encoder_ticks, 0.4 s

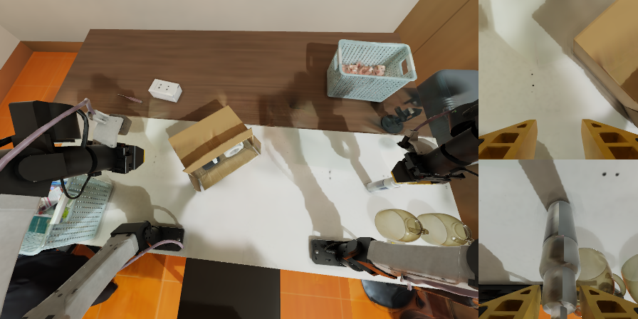R joints -26 96 79 -85 5 -25, 219 -434 133, -22 1 -97, -1 -100 -1, 26. L joints 8 58 59 -65 6 12, 231 326 193, 45 -4 -89, -8 -100 0, 31. Camera 91 6 611, 32 6 -95, 7 -100 -4
1753,3144,2952,1077,2109,1764,26,2138,2712,2723,1310,2118,2179,31

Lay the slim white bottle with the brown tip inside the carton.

1793,3031,2906,1087,2047,1763,9,2138,2712,2723,1310,2118,2179,31
